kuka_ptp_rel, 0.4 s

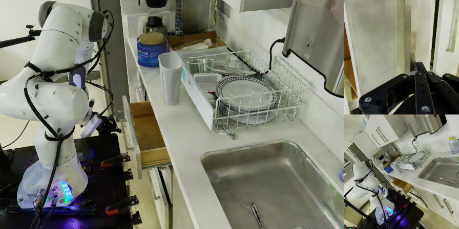R joints 65 55 16 -122 -102 117 82, 217 425 -120, 78 -2 -62, -62 3 -78, 0. Camera 157 -775 848, 21 77 -60, 96 -26 0

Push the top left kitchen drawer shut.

PTP_REL {A1 -3.89, A2 0.92, A3 -4.70, A4 3.58, A5 -5.53, A6 3.69, A7 -2.04}
GRIP(0.2)
